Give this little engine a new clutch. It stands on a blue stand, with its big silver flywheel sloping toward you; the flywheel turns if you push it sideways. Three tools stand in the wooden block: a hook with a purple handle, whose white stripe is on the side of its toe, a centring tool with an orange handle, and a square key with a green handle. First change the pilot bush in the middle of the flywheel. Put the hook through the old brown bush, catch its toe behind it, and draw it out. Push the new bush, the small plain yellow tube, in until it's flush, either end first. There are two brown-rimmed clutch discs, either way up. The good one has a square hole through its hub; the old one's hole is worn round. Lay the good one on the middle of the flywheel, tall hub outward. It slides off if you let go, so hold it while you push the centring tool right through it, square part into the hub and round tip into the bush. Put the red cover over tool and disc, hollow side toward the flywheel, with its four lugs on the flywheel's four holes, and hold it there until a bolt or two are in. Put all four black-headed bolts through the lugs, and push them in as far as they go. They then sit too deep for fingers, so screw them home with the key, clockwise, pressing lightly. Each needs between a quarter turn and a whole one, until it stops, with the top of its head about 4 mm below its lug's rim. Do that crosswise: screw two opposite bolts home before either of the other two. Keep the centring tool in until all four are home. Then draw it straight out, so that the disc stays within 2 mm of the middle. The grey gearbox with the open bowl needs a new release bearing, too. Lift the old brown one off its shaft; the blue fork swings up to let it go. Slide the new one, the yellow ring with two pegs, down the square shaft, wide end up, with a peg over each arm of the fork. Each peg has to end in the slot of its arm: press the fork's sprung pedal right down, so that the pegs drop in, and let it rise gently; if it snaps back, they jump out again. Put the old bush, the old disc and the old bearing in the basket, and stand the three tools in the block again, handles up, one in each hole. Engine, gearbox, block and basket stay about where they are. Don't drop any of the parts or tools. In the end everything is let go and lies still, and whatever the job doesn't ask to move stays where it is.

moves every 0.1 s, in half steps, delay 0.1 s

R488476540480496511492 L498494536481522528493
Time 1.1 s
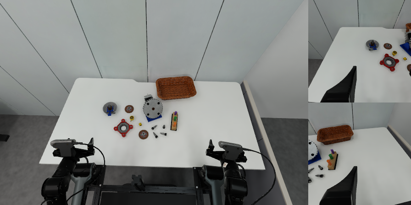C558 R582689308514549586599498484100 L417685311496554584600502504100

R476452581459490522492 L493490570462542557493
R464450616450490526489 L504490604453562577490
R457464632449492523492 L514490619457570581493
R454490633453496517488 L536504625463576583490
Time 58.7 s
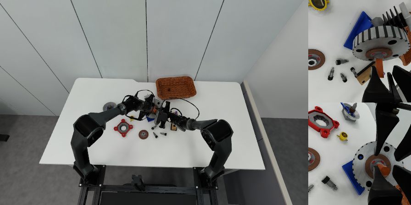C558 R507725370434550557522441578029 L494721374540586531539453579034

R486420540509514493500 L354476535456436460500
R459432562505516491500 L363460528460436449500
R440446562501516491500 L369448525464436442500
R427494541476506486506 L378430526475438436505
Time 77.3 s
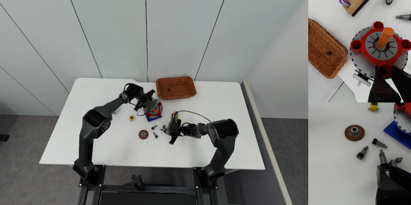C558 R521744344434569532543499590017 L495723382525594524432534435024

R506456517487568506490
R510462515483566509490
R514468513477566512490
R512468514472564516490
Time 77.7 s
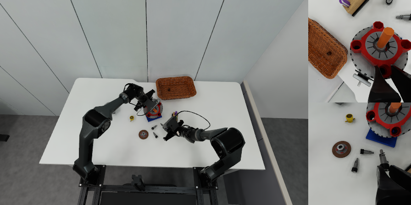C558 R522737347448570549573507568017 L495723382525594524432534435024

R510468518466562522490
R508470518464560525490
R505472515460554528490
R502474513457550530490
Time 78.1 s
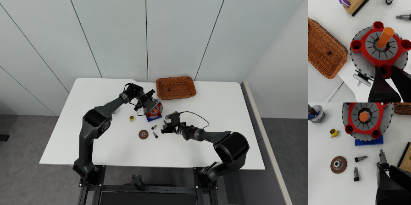C558 R522733350457574552589528535017 L495723382525594524432534435024

R501476514446544529490
R500478516438538526490
R498480515433530528490
R497488510429526530490
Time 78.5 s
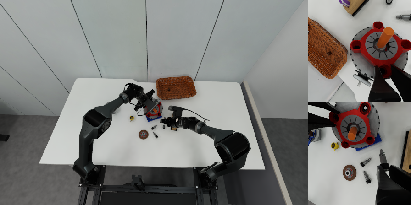C558 R521728354455581539588547503017 L495723382525594524432534435024

R491488507427518534490
R488486509428510536490
R482480510429500542490
R481476512432492548490
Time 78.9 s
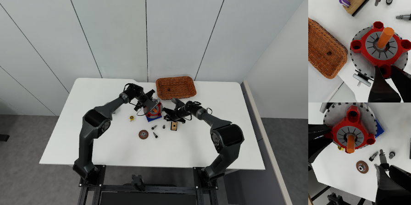C558 R519725359442581512576559473017 L495723382525594524432534435024

R478494510454492535490
R475514511476494521490
R482520508490496508490
R485514505495496504490
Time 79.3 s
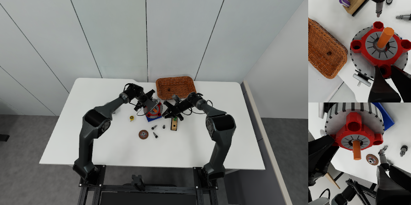C558 R517726362431572497568563462017 L495723382525594524432534435024

R491508504
R493506505
R495504501
R496500500
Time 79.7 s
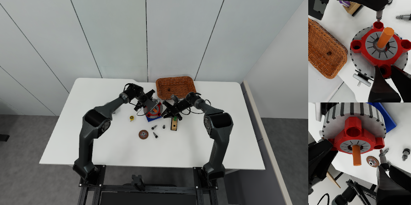C558 R516728364431572496568563461017 L495723382525594524432534435024

R498498496
R498498496
R496498495
R496498495
R498498496
R498498496
R499498495
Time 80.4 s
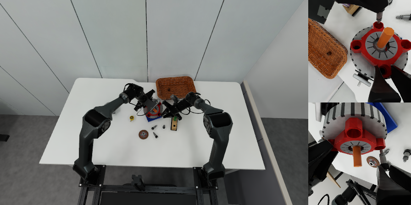C558 R515728364430572496567563462017 L495723382525594524432534435024

hold
hold
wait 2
R502502501504494500490
R502502504507488500490
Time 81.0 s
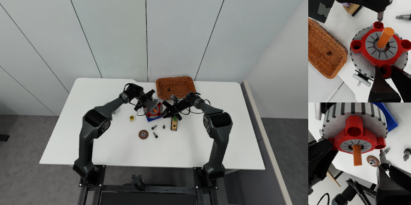C558 R515728363430571495568564463017 L495723382525594524432534435024

R500506507507490500490
R499508513505494499490
R500510512
R500512512
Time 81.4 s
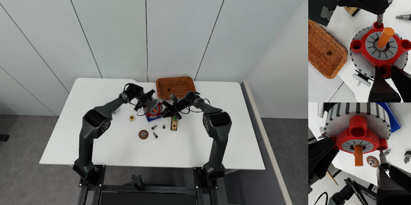C558 R515729365430571494568565467017 L495723382525594524432534435024

R499514513
R500512512
R500512512
R500512512
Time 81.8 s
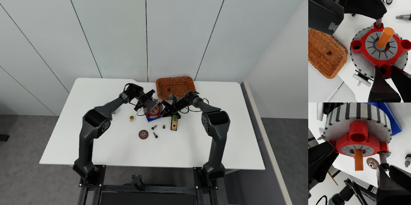C558 R514730366430571494568565467017 L495723382525594524432534435024

R501512510
R501510510
R503508511
R504506514
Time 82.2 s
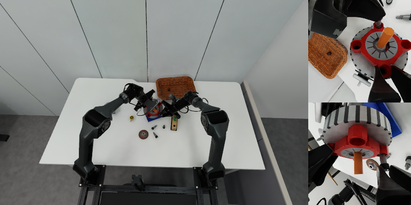C558 R514731367430571494569565467017 L495723382525594524432534435024

R504506514
R501508514
R499510513
R497510512
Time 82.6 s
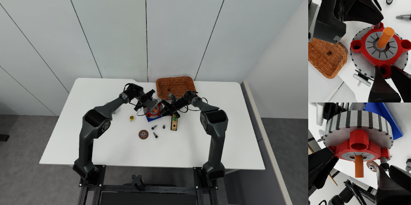C558 R513732368430571494569565468017 L495723382525594524432535435024

R498510511
R499510509507508495490
R500508504514514492490
R498508503518518490490
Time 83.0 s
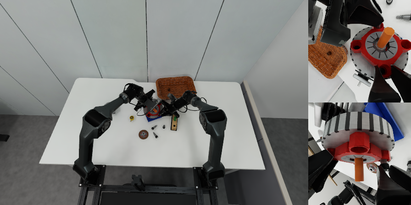C558 R513734368430572496569565467017 L495723382525594524432535435024

R495506504520518489490
R495502504520518489490
R496502502520520489490
R498504508516514493490
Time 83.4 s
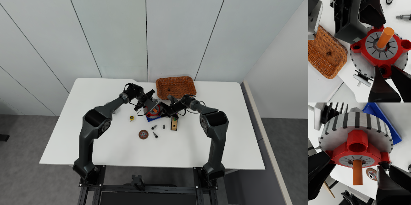C558 R512735368435576510570564468017 L495723382525594524432534435024

R497506512510508494490
R499504509506504497490
R500502507
R500502504503502499514
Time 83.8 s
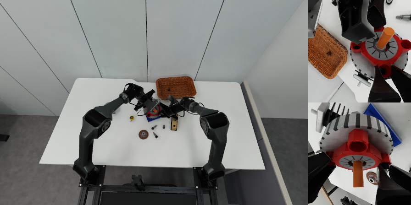C558 R511736369437576514570564468017 L495723382525594524432534435024

R501502503503502499507
R501502503
R502502504
R502502504
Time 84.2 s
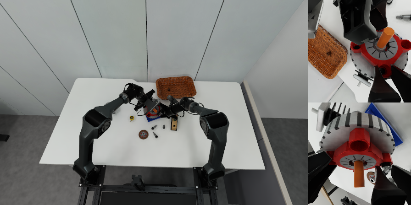C558 R511736369437576514570564468023 L495723382525594524432534435024

hold
hold
R503498495
R503494488
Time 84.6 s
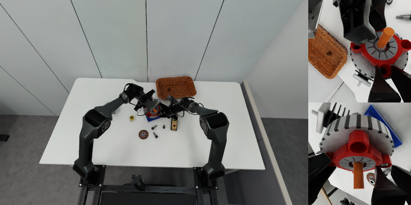C558 R511736369437576515570564468023 L495723382525594524432534435024

R503492488
R500488488
R500486488
R499488490
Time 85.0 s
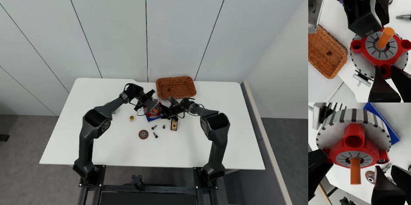C558 R511736366438577514570563468023 L495723382525594524432534435024

R499490497
R500492500
R499492502
R499492502
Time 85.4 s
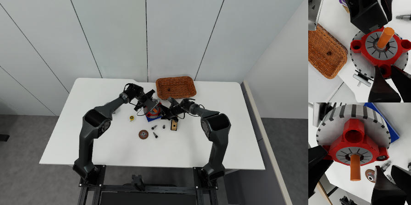C558 R511735366438577515570563468023 L495723382525594524432534435024

R499494502
R499494502
hold
hold
hold
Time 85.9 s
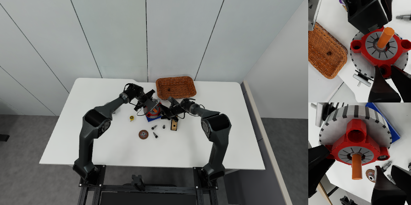C558 R511735366437576515570564468023 L495723382525594524432534435024

hold
R500500500500500500476
R500500500500500500476
R500500500500500500491
hold
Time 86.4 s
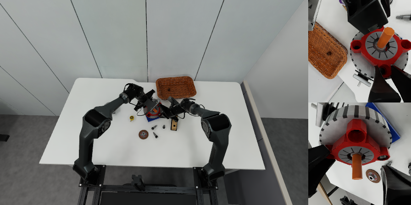C558 R511735366437576515570564468000 L495723382525594524432534435024

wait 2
R500504504
R497508510
R497508510
R496510511
R495516513
R494518515
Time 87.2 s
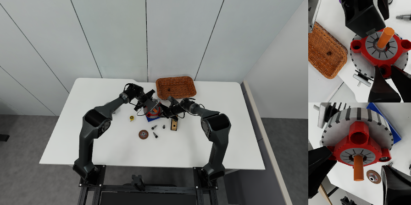C558 R511735367437576516570564469000 L495723382525594524432534435024

R494518515
R496516511
R496512507
R498510503
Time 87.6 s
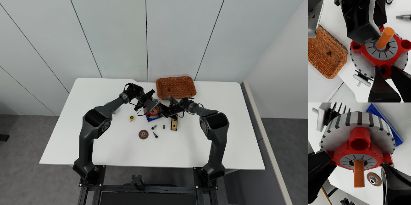C558 R510736369437576515570564469000 L495723382525594524432534435024

R498508503
R498508503
R498508503
R499508502
R501506503
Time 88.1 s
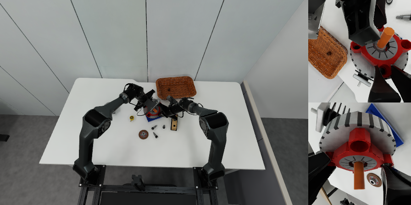C558 R510737369437576515570564468000 L495723382525594524432534435024

hold
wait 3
R516480493
R531460483498500499500
R535462472518500490514
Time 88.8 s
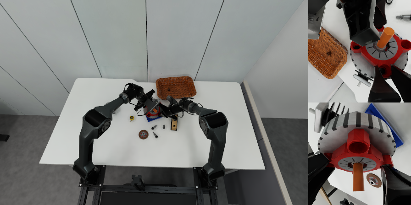C558 R511735369437576516570564468000 L495723382525594524432534435024

R537474461534502481507
R525494441547494472505
R513498431553488469500
R497508417552478466508
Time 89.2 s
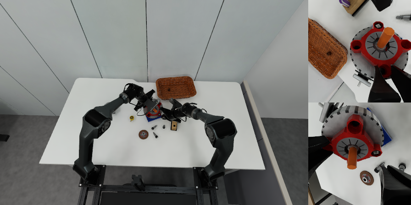C558 R515733360447579530579559484008 L495723382525594524432534435024

R490516411551472465506
R486530413545466464508
R485538415539462465506
R485540426548456461508
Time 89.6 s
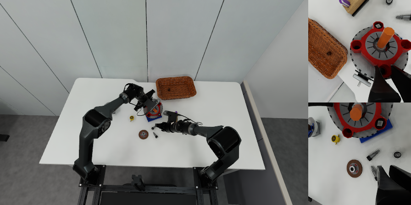C558 R513739344456580541589543513019 L495723382525594524432534435024

R485538435559452458506
R487538446568450459508
R491538453572448461506
R491534481549466476500
